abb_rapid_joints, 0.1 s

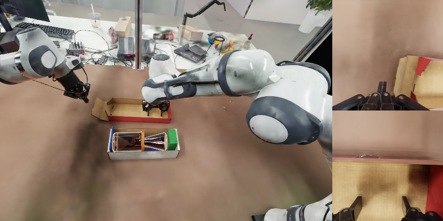R joints 46 52 -11 -82 12 132 32, 557 -81 10, -3 -1 -100, -3 -100 1, 67. L joints -8 32 -12 -110 -19 145 -8, 595 267 76, -2 -32 -95, 11 -94 31, 1. Camera 3 2 717, 63 -16 -76, -9 -99 13
T_ROB_R: MoveAbsJ [46.3,52.0,-10.7,-81.8,12.3,131.6,32.0], vmax, fine, tool0;
T_ROB_R: g_MoveTo 67.3;
T_ROB_L: MoveAbsJ [-8.4,32.3,-12.3,-109.9,-19.4,145.1,-8.3], vmax, fine, tool0;
T_ROB_L: g_MoveTo 1.4;

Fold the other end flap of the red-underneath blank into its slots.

T_ROB_R: MoveAbsJ [46.2,56.5,-10.8,-78.4,12.2,133.7,32.8], vmax, fine, tool0;
T_ROB_R: g_MoveTo 67.8;
T_ROB_L: MoveAbsJ [-4.3,32.8,-15.8,-112.3,-20.7,147.8,4.0], vmax, fine, tool0;
T_ROB_L: g_MoveTo 1.6;
